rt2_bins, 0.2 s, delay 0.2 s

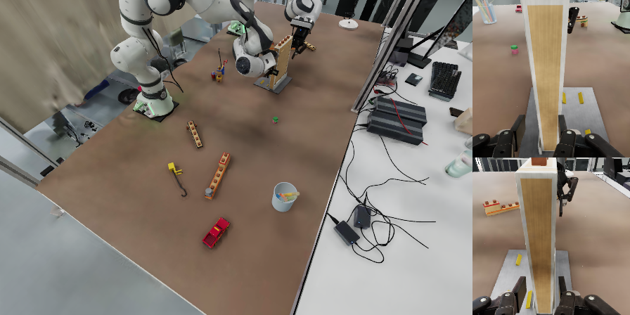R 484 -85 145, 9 85 -52, 100 -9 3, 43. L 511 116 139, -8 -84 -54, -100 9 1, 43. Camera 850 -1135 850, -29 50 -82, 87 49 -1

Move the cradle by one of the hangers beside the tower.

0 125 110 128 125 139 122 128 129 143 127 139 138 132 111
